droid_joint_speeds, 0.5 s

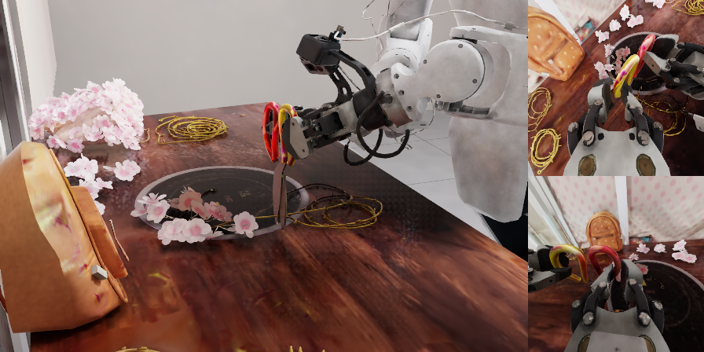R joints -93 -66 42 -103 -61 43 -25, 394 -85 157, 100 7 2, 7 -99 -14, 12. L joints 77 -58 -49 -116 72 -5 -33, 396 15 166, 60 -64 -48, -77 -61 -16, 13. Camera 747 725 438, -36 -85 -38, -92 39 0

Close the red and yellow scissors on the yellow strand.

[-0.07, -0.03, 0.11, 0.02, 0.22, -0.21, -0.18, 1.00, 0.10, 0.07, -0.08, 0.09, -0.12, -0.07, 0.36, 1.00]
